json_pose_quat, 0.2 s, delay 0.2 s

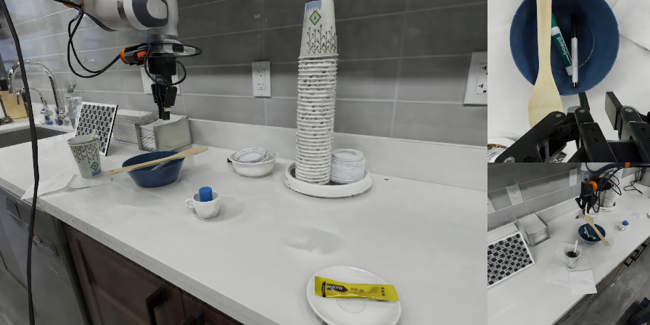R 687 132 187, -10 6 -99, 30 95 2, 24. Camera 130 -582 336, 75 57 -34, 59 -80 -6
{"arm": {"position": [0.687, 0.132, 0.187], "rotation": [0.054, -0.151, -0.987, -0.020], "gripper": 0.024}}

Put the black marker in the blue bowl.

{"arm": {"position": [0.679, 0.126, 0.187], "rotation": [0.052, -0.151, -0.987, -0.010]}}
